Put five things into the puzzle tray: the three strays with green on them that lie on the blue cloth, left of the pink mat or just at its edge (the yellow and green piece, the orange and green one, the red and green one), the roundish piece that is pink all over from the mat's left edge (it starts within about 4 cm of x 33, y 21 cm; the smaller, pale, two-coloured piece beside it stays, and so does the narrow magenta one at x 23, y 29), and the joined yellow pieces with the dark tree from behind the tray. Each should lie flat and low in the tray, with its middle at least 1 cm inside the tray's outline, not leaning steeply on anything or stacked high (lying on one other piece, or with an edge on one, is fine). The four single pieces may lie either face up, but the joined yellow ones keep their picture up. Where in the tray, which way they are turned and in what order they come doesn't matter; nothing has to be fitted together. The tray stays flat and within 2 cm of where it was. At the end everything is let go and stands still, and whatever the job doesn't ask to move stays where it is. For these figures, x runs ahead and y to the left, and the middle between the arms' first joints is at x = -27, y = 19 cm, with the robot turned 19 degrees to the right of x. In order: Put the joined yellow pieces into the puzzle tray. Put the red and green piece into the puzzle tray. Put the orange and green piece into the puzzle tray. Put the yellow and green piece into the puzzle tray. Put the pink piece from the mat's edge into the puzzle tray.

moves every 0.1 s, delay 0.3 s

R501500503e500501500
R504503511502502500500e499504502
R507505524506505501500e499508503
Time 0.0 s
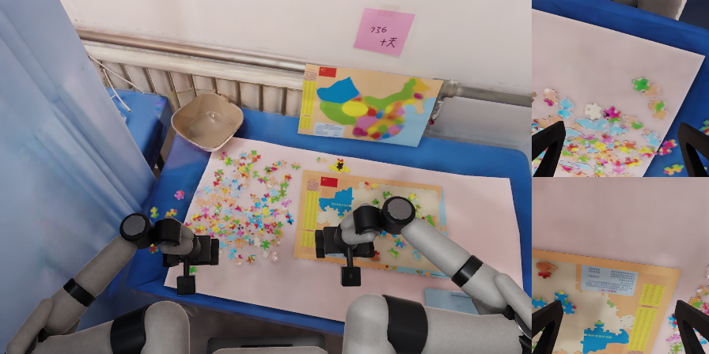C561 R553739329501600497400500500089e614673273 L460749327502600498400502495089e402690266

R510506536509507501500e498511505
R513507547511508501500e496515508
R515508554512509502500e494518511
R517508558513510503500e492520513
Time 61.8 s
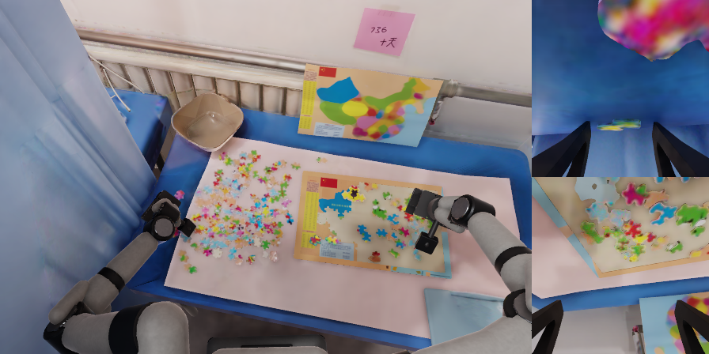C561 R616737359518590539409500542089e600640271 L419772372450582526453500412049e412699279

L500502499
L500504498
L500505497
L501505497
L500505497
L500505496
L500505497
L500505496
L500505497
L500505497
L500505496
L500505496
L500501499
L499497502
L498497504
L496499503
L497502501
L498505498
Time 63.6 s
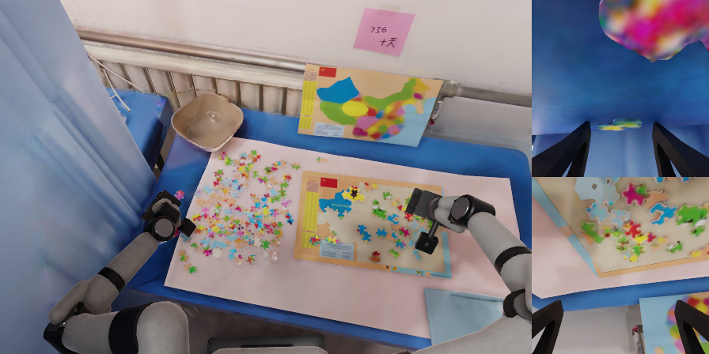C561 R616737359518590539409500542089e600640271 L419772372450582527453500412049e412699279

L499506497
L499505497
L499505498
L499505498
L499505497500499500495
L499505497500499500495
L499505497499500500493
L500505496499500500493
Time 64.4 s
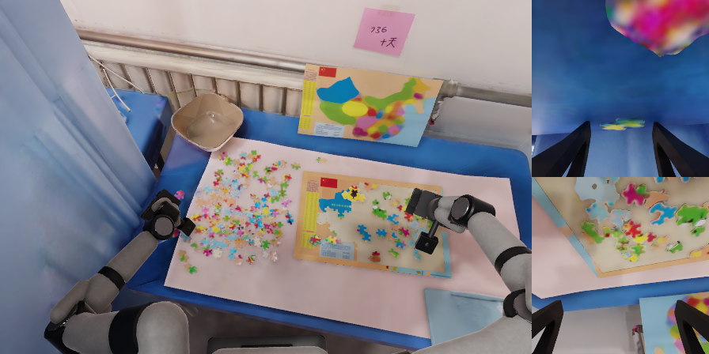C561 R616737359518590539409500542089e600640271 L419772373450582527453500412047e412699279

L500504497499500500493
L501504495499500500493
L500503496499500500493
L500504496499500500493
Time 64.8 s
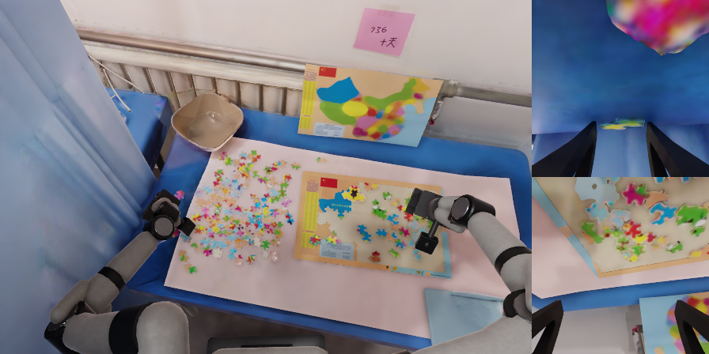C561 R616737359518590539409500542089e600640271 L419772373450582527453500412037e412699279

L501504497500500499493
L501503497500500499493
L501503498500500500493
L501503498500500500495
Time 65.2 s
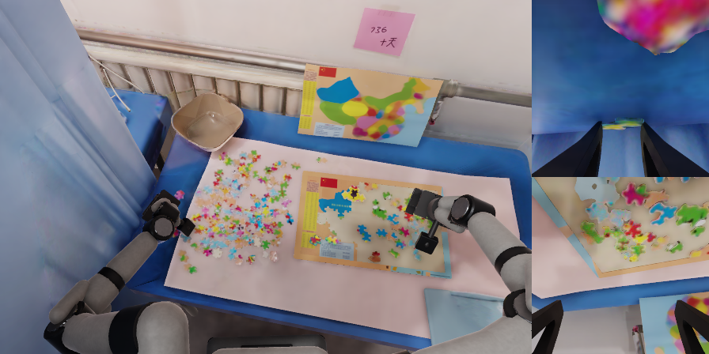C561 R616737359518590539409500542089e600640271 L419772372449582527453500412029e412699279

L502504498499500499495
L501499499499500499507
L500495500
L504480500
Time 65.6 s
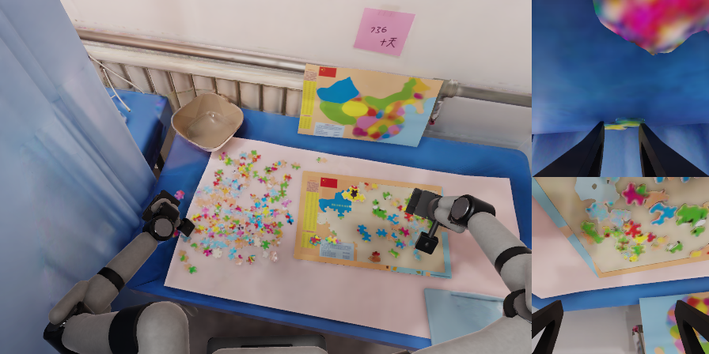C561 R616737359518590539409500542089e600640271 L418772372449582527453500412027e412699279

L508466499
L503472501
L496488502
L495499498
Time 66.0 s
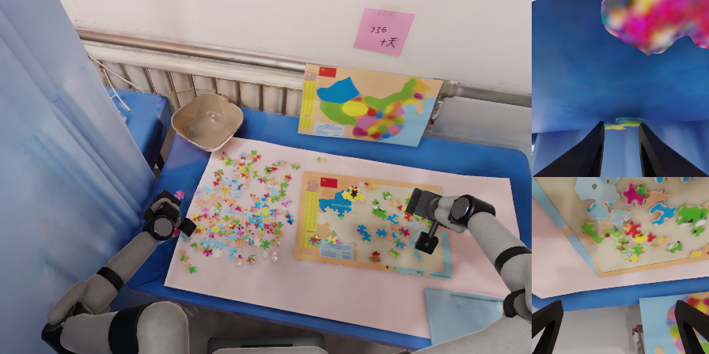C561 R616737359518590539409500542089e600640271 L422767372451583526452500412027e411698278

L496500497
L497500497
L497500498
L498500498
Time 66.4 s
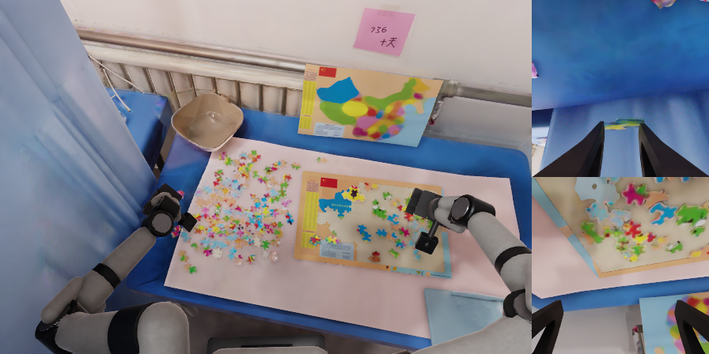C561 R616737359518590539409500542089e600640271 L422764373451583528452501412027e410695279

hold
hold
hold
hold
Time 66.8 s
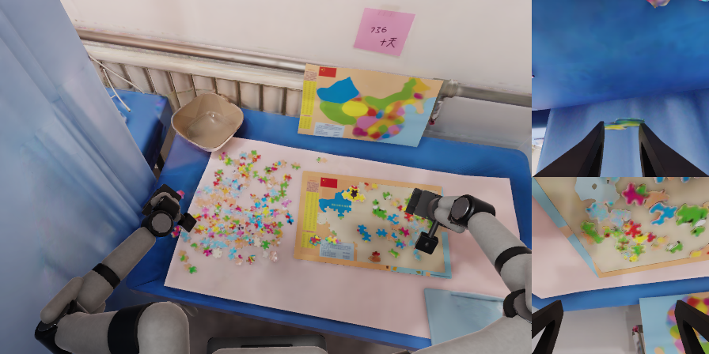C561 R616737359518590539409500542089e600640271 L421764373450583527452500412027e410695279

L508501504501502499500e502501502
L531504512501509498500e508504510
L566507523503520495500e517507520
L605503533505532492500e527508530
L633496532505540492500e537505538
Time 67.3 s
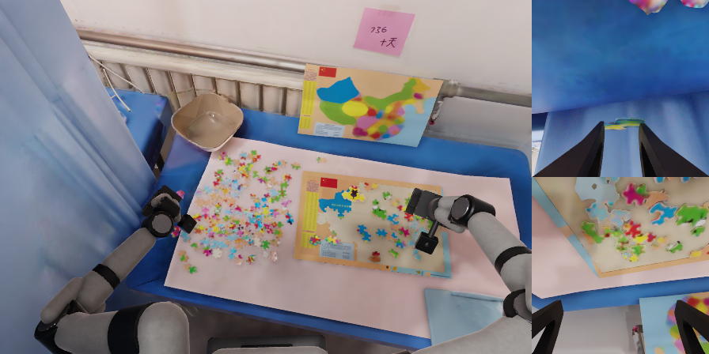C561 R616737359518590539409500542089e600640271 L424766372451583527450499413027e413696281

L651489522506546493500e545500543
L662483506507551494500e551493543
L658481486506553497500e555486541
L642482470505552501500e557480536
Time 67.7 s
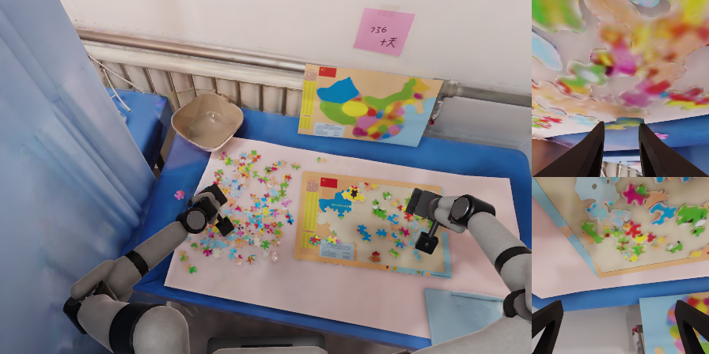C561 R616737359518590539409500542089e600640271 L464769382475585546418507444027e422697291

L617484461505547505493e554477529
L588488459505540506495e547478521
L560493466504531506500e536481513
L500500500500500500500
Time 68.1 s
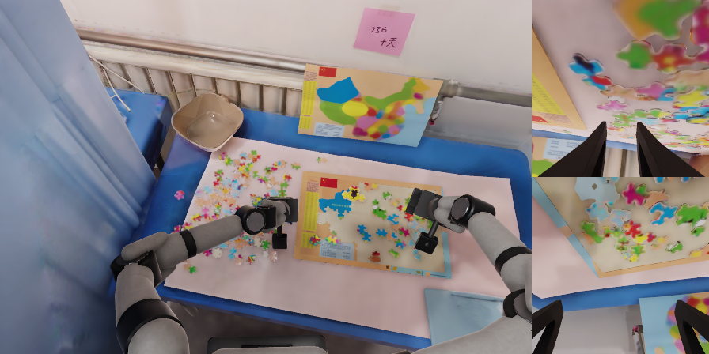C561 R616737359518590539409500542089e600640271 L524766374515583554401509514021e442693306

L500500500500500500500
L500502498501503502500
L513500489500506501500
L510495496500503498500
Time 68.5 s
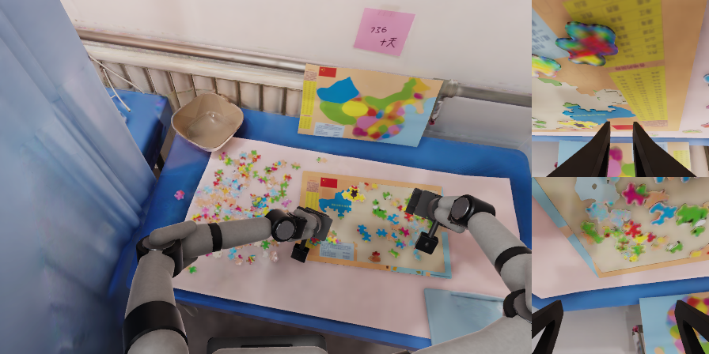C561 R616737359518590539409500542089e600640271 L541764366526582551408504540017e453687311

L504498499
L504498499
L504498499
L502498500
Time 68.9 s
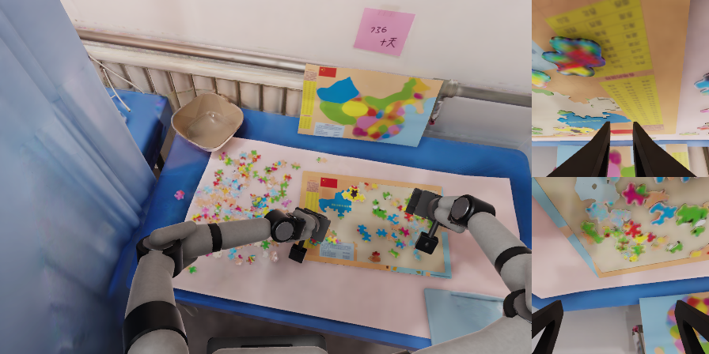C561 R616737359518590539409500542089e600640271 L541765364525583550410502543017e453687311

L501498500
hold
L502499499
hold
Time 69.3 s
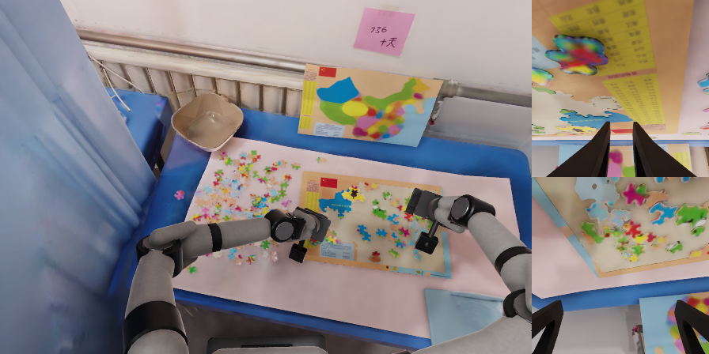C561 R616737359518590539409500542089e600640271 L542765364526583550410503543017e453687311

hold
L499500502499498500500e501499500
L495499508498493499500e500499501
L489499517496486497500e500498501
L480499527494478496500e499497501
L472500532492472496500e499496501
L466500534490467496500e499495501
L458502533488463497500e498495501
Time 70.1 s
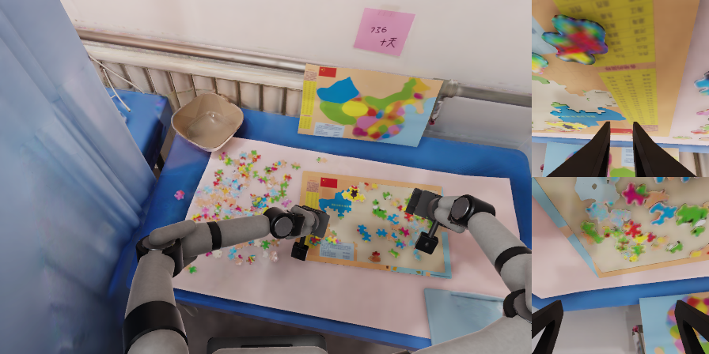C561 R616737359518590539409500542089e600640271 L540765367524584548406508532017e453687312

L453503529486461497500e497495501
L451504523485461497500e497494501
L450505517484462497500e497494501
L453505510483463497500e497495501
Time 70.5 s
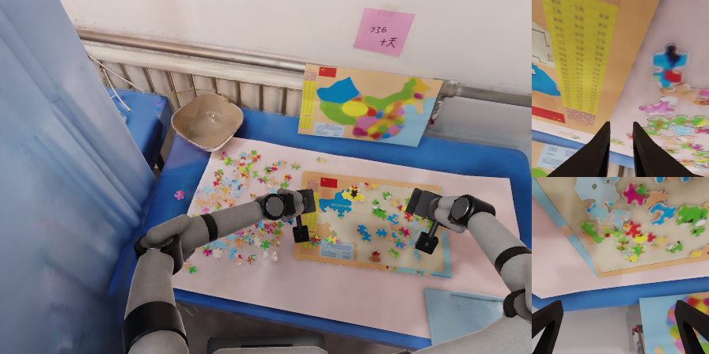C561 R616737359518590539409500542089e600640271 L527765379509591541403517484017e453685312

L459504504483466497500e498495501
L466503499484470497500e498495501
L473502496485475498500e499496501
L480501496488482499500e499497501
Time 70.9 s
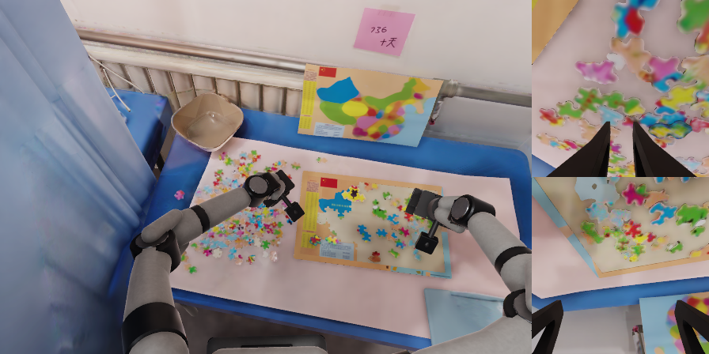C561 R616737359518590539409500542089e600640271 L510766384499598520426513434017e451683313

L487500497493489499500e499498500
L493500498497495500500e499499500
L495500499
L495500500
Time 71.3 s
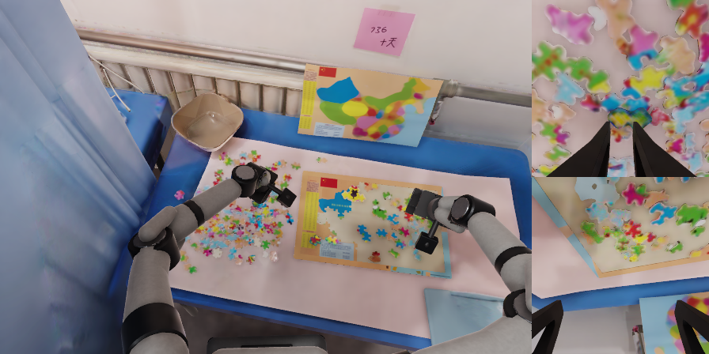C561 R616737359518590539409500542089e600640271 L501767382501600501451501413017e451682313

L496500500
L496500500
L496500500
L497500500
L498500500
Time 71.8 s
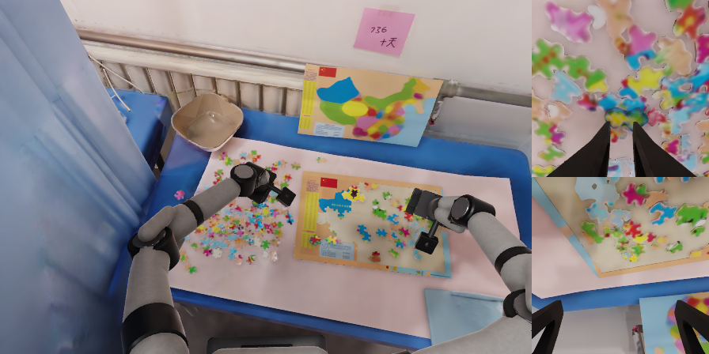C561 R616737359518590539409500542089e600640271 L501767382501600500452501413017e451682313

L498500500
hold
hold
L498502500500499500537
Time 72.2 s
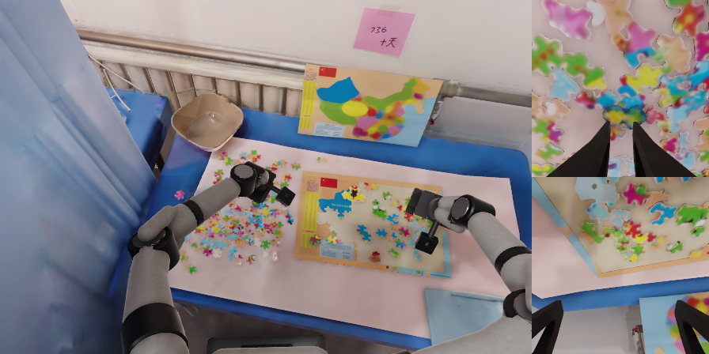C561 R616737359518590539409500542089e600640271 L500767382500600500452500412017e451682313

L498504499500500500537
L498506499500500500523
L499506499
L499506499
L501507498
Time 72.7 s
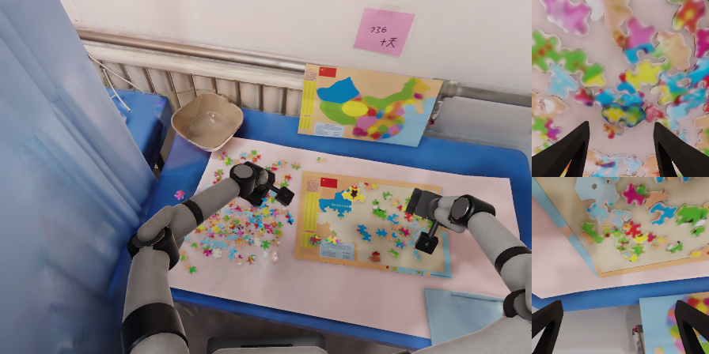C561 R616737359518590539409500542089e600640271 L499767382500600500453500412052e451682313

L501508498
L501507498
L501507498
L501507499
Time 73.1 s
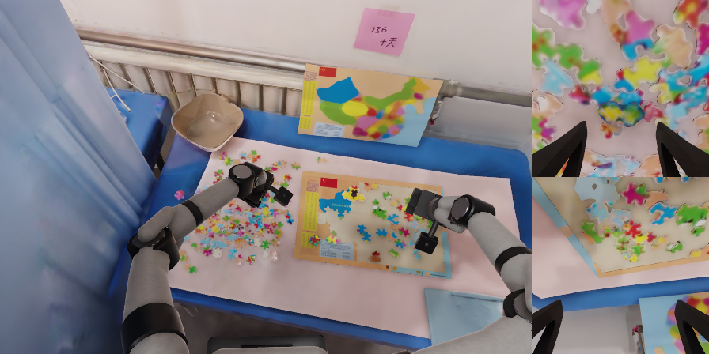C561 R616737359518590539409500542089e600640271 L498768382500600500454500411054e451682313

L501508498
L502507498
L504506499
L503507499
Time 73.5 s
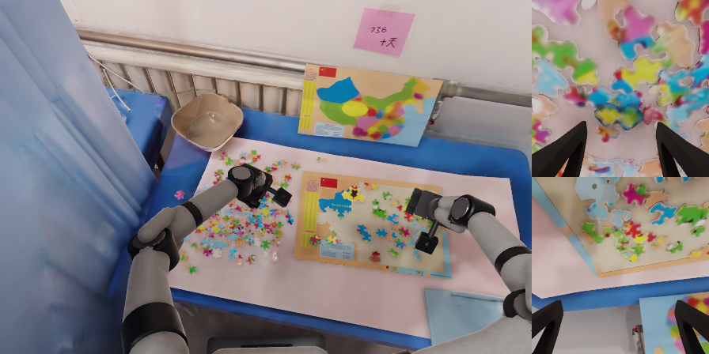C561 R616737359518590539409500542089e600640271 L497770382500600500454499411054e451683313

L504507498
L506506498
L506506499
L506506499
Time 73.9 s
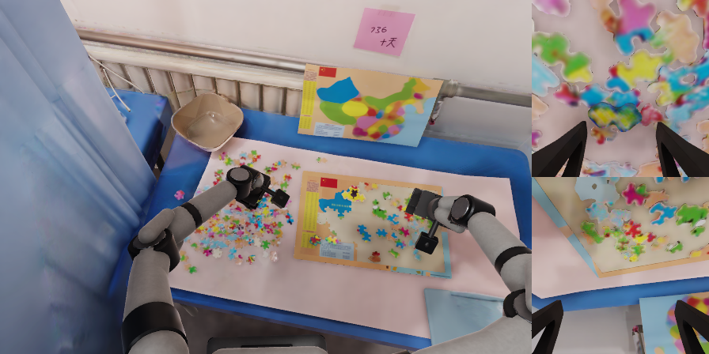C561 R616737359518590539409500542089e600640271 L496772382499600499455499411054e451684313

L506507499
L500500500500500500500
L500500500
L502500500
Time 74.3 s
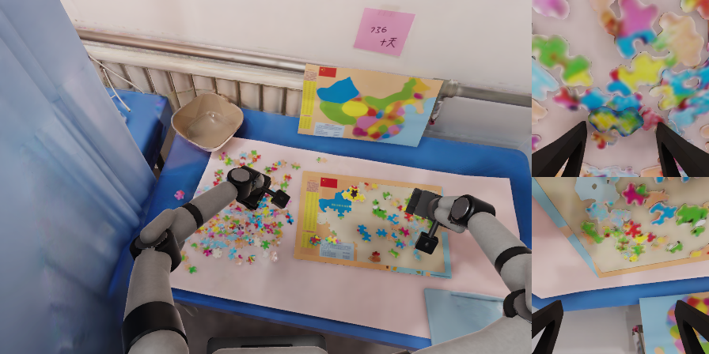C561 R616737359518590539409500542089e600640271 L496773382499600500454499411055e451685313

L502501499
L501503498
L501505497
L501504498500501500495
L500504498500500500495
L501503498500501500493
L501503498500501500493
L501503498500500500493
